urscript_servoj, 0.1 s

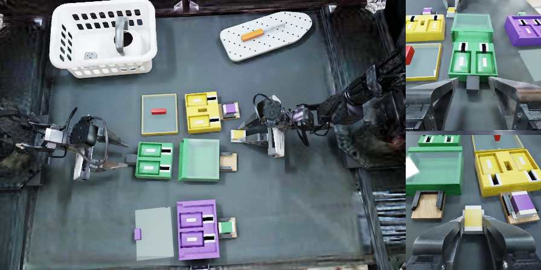R joints -1 8 70 6 -44 -1, 14 -127 28, 7 82 -57, 100 -9 -1, 23. L joints -10 -4 79 -6 -42 0, -36 175 53, -8 -83 -55, -100 8 3, 42. Camera -279 -7 831, 34 -2 -94, -6 -100 0
servoj([-0.0117, 0.1436, 1.2135, 0.1015, -0.7669, -0.0151]) # right
rq_move(161) # right
servoj([-0.1723, -0.0773, 1.3811, -0.1126, -0.7303, -0.0011]) # left
rq_move(82) # left

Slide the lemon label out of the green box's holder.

rq_move(255) # right
servoj([-0.1680, -0.0513, 1.3841, -0.1037, -0.7379, 0.0071]) # left
rq_move(84) # left
